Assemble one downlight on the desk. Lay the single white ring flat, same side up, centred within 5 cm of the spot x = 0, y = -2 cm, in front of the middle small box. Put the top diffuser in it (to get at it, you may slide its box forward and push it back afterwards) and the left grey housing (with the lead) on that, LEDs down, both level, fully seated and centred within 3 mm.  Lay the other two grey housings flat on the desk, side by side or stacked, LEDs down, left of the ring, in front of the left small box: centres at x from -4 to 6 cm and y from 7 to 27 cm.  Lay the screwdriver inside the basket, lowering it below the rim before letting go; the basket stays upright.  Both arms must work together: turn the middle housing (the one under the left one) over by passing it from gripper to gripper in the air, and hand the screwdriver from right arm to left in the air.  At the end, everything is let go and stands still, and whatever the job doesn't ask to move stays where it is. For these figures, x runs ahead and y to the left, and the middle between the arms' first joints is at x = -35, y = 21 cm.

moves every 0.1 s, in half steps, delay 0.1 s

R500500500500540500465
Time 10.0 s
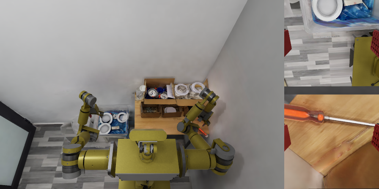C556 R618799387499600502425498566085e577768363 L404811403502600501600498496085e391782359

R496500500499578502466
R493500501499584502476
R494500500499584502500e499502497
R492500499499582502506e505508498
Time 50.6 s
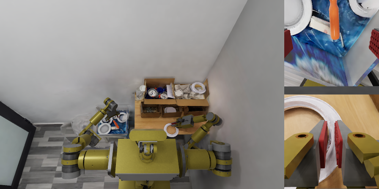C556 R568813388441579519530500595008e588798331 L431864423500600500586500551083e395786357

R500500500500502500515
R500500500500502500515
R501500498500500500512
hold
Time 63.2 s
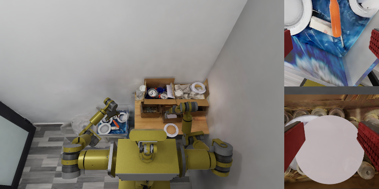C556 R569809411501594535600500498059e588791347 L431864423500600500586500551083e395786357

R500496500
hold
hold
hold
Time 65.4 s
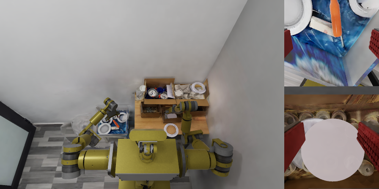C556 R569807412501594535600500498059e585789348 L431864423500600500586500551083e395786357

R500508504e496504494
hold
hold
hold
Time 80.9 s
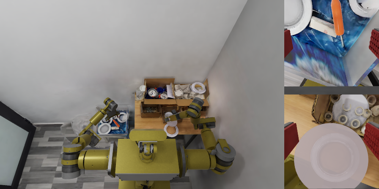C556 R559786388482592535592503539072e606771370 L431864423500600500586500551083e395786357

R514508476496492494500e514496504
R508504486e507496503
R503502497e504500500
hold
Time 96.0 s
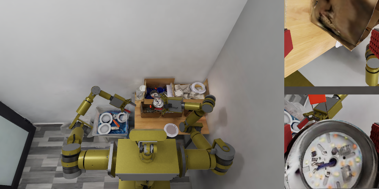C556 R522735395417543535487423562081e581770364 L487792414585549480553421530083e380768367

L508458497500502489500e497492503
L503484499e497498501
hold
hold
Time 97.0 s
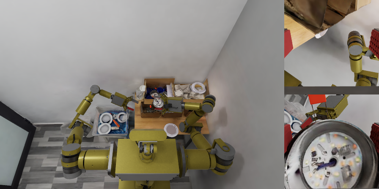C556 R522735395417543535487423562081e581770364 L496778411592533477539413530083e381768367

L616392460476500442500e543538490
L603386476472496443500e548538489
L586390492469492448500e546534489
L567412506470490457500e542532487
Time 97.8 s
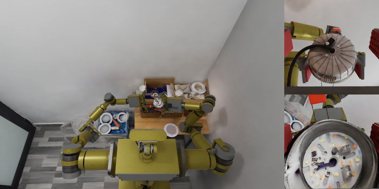C556 R522735395417543535487423562081e581770364 L528743407593467485481422559083e396779363

hold
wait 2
L512488486e509508495
L534462460e519520486
L533454457e521520485
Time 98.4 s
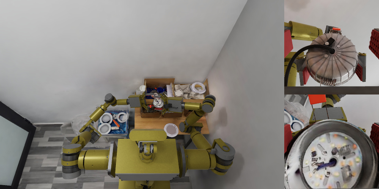C556 R522735395417543535487423562081e581770364 L531741405593467486481422560083e397781363

L514474478e512510492
L500494494
hold
hold
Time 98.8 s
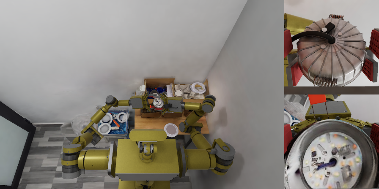C556 R522735395417543535486423562081e581770364 L534736400593466485481422560083e399783361

hold
L500500500500500500495
L500500500500500500495
L500498500500500500495
L500500500500500500489
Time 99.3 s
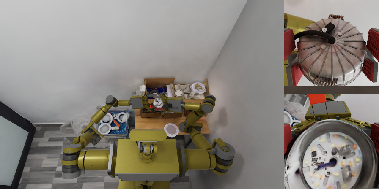C556 R522735395417543535486423562081e581770364 L534736400593466486481422560078e399783361

L500500500500500500489
L500500500500500500489
L500500500500500500495
L500500500500500500495
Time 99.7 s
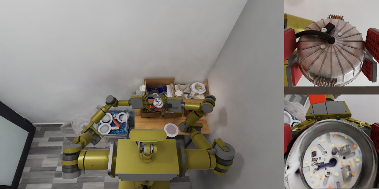C556 R522735395417543535486423562081e581770364 L534736400593466486481422560076e399783361

L500500500500500500495
L500500500500500500505
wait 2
R500500500500500500514
hold
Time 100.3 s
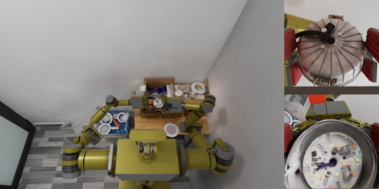C556 R522735395417543535486423562081e581770364 L534736400593466486481422560076e399783361

hold
hold
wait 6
R504492495e506494507
R517476481e523480523
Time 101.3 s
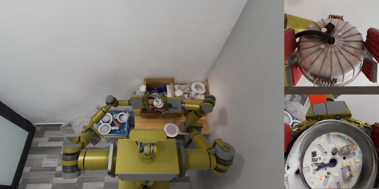C556 R522734395417543535486423562082e582769365 L534736400593466486481422560076e399783361

R532464470e542464539
R541460465e551454543
R539468469e547456537
R527480481e532470522
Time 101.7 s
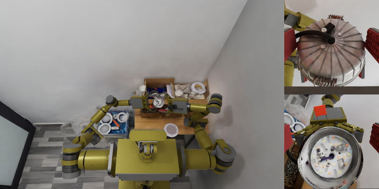C556 R528727388417543535487423562082e589762371 L534736400593466486481422560076e399783361

R512492492e511488509
hold
hold
hold
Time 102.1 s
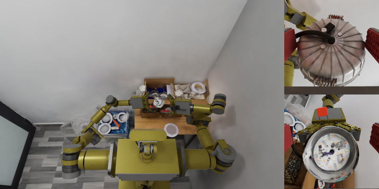C556 R531726386417543535487423562082e593758374 L534736400593466486481422560076e399783361

hold
R502490516491506507500e498500499
R508464560464520524500e494498500
R520446608437534543500e490496498
R533456639418542551500e488496497
R538482644417540548500e488494497
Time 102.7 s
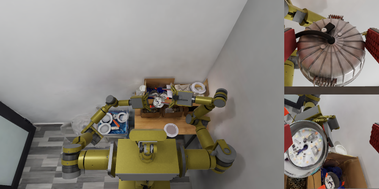C556 R535718403415536538517449584082e591758374 L534736400593466486481422560076e399783361

R534506622428532537500e488496497
R521514576454520522500e492496499
R504506526484506508500e496500498
hold
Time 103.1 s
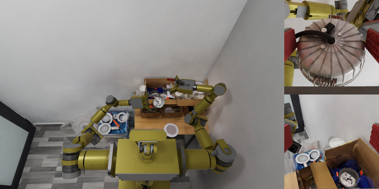C556 R540718424415533541542495591082e589757373 L534736400593466486481422560076e399783361

hold
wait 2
R491514511494502498500e498504499
R468550541482510492500e492510494
R443602574468520484500e483520489
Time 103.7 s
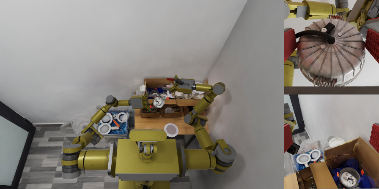C556 R539721427416535542544499590082e589758373 L534736400593466486481422560076e399783361

R431654593460530472500e478526484
R439692596462536462500e477528482
R458708586470536457500e478530480
R483698571479534457500e482528480
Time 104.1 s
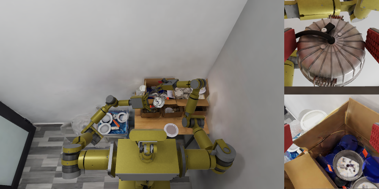C556 R527755448438564546566510574082e585763370 L534736400593466486481422560076e399783361

R503656549489526463500e487524484
R509596525495516476500e492516488
R501534507499506491500e495506496
R500506500
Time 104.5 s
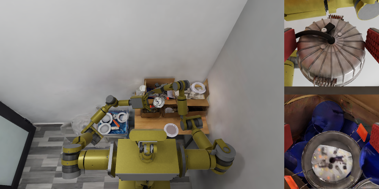C556 R526783457462579549579500561082e582767367 L534736400593466486481422560076e399783361

hold
hold
hold
L507508494506500500500e504500500
L523532481523498507500e512500503
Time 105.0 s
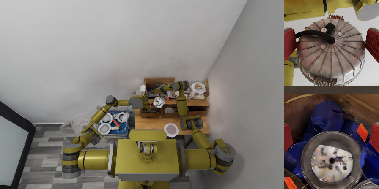C556 R526783457463579549579499561082e582767366 L534736400593466485481422559076e400783361

L540558467541498515500e520498504
L550576458555500519500e526496506
L552590459564500522500e527496507
L545590465565500521500e526496504
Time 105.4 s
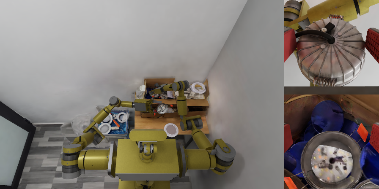C556 R526783457463579549579499561082e582767366 L543751393596485478491404528076e404783362

L537580474560502518500e524496506
L526562485547502513500e522496505
L516534492527502507500e514498502
L506514496509502504500e506498502
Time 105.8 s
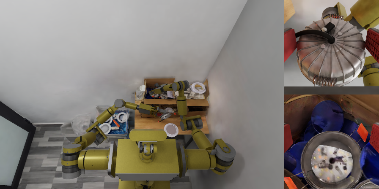C556 R526783457463579549579499561082e582767366 L550767388597506475503401489076e408782363

hold
hold
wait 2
L504506495506500500500e503500499
L515526485520504504500e513500501
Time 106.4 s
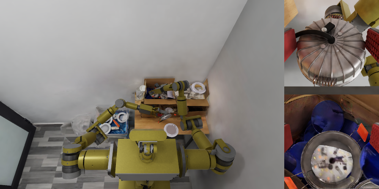C556 R526783457463579549579499561082e582767366 L550768388596508475504401485076e409782363

L527552472540510508500e525498502
L535570463556514510500e534498501
L538582462566518512500e541496500
L538586462574524514500e548494500
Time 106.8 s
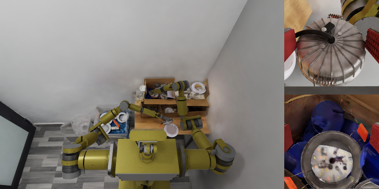C556 R526783457463579549579499561082e582767366 L556780382593523472507413451076e415781363

L535584469582528512500e550492499
L532574481582528510500e549492497
L529562488578530511500e549490497
L524548495572528510500e545490497
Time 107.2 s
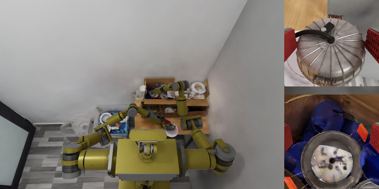C556 R526783457463579549579499561082e582767366 L563798376584548477498459409076e425780363

L522532500562524508500e538490496
L516522502544518508500e529492497
L509510504524510504500e518494499
L504502502508504501500e504498500
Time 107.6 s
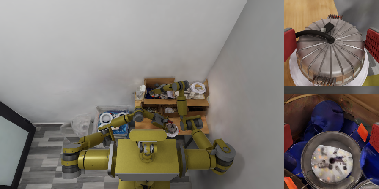C556 R526783457463579549579499561082e582767366 L567804376578561486484498401076e432778362

hold
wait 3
L500502500
L500504500
L499504502
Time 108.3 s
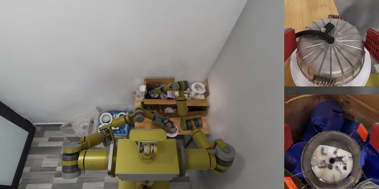C556 R526783457463579549579499561082e582767366 L567805376577562486483500402076e433778362

L499504502
L500504500e505512489
L498506499e505512487
L500504500
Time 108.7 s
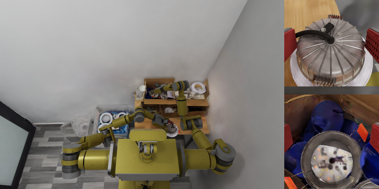C556 R526783457463579549579499561082e582767366 L567806376577562486482500402076e433779361

L499504502
L499504502
L500504500
L500506500
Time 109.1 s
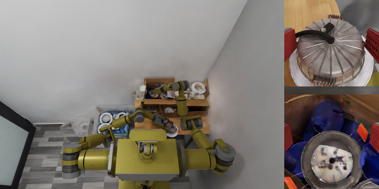C556 R526783457463579549579499561082e582767366 L567807376577562486482500402076e433779361

L500506500
L500504500
L500504500
L500506500
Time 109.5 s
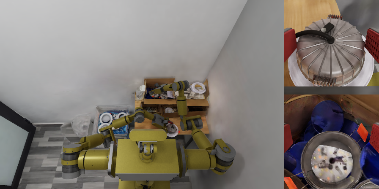C556 R526783457463579549579499561082e582767366 L567807376577562486482500402076e433780360

L500506500
L500504500e504508491
L500504500e504510491
L500500500
